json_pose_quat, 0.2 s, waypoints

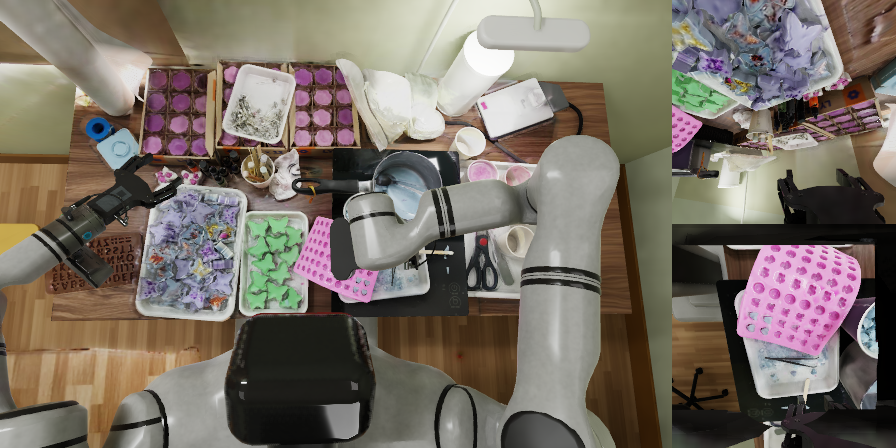R 222 -216 146, 1 -41 -91, 100 0 2, 31. L 360 277 177, 70 -58 -42, 64 77 0, 65. Camera 147 -2 896, 16 -7 -98, 0 -100 7
{"right": {"position": [0.222, -0.216, 0.146], "rotation": [0.154, 0.694, 0.689, -0.144], "gripper": 0.031}, "left": {"position": [0.360, 0.277, 0.177], "rotation": [0.507, 0.288, 0.792, -0.182], "gripper": 0.065}}

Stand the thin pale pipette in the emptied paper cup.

{"right": {"position": [0.220, -0.213, 0.112], "rotation": [0.152, 0.690, 0.692, -0.147], "gripper": 0.025}, "left": {"rotation": [0.506, 0.288, 0.792, -0.182], "gripper": 0.066}}
